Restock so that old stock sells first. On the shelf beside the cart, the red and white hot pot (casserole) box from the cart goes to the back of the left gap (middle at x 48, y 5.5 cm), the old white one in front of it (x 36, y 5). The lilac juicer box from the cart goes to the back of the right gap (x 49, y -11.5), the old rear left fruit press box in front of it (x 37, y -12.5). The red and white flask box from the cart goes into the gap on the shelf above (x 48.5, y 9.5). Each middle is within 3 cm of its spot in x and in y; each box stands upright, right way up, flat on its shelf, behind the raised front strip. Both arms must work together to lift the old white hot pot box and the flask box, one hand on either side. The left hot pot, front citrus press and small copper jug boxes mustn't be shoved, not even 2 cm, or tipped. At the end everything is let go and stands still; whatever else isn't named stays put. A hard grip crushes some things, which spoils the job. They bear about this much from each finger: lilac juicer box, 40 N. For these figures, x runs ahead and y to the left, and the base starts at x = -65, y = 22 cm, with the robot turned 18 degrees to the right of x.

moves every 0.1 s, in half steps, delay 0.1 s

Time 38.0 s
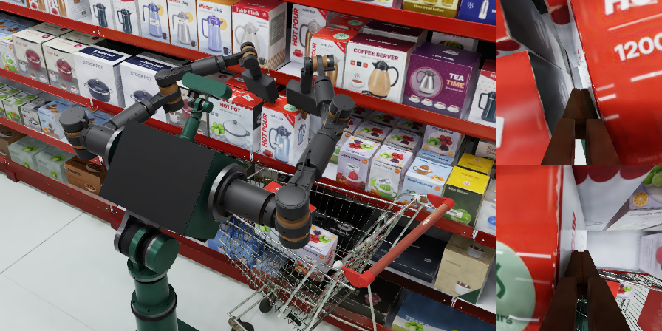C534 R547755706507592538585515449000e558704604 L513754727527593525566501425000e423713695 E500539

R504498495 L493500500
R514498488 L484500508
R513498491 L487500506
R510500493 L492500506
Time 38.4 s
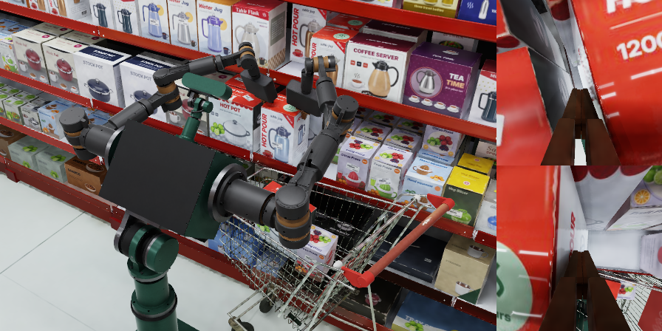C534 R547754705505592539585516450000e561704603 L512755726529593524564500424000e421714697 E500539

R510500493 L490500507
R493484476 L480484484
R475468459 L470468462
R461450442 L460452443
